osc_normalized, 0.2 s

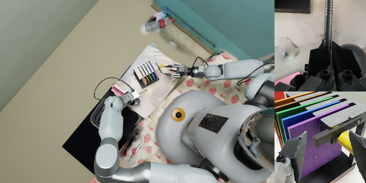R 370 -163 192, 82 50 -29, 52 -85 1, 44. L 413 78 102, -16 -45 -88, -93 36 -1, 7. Camera 347 147 1286, 7 -8 -99, -78 -63 0

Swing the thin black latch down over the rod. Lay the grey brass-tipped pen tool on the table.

[-0.145, -0.010, 0.047, 0.028, -0.027, -0.117, -0.08, -0.108, -0.075, -0.122, 0.027, -0.011, 0.011, 1.00]
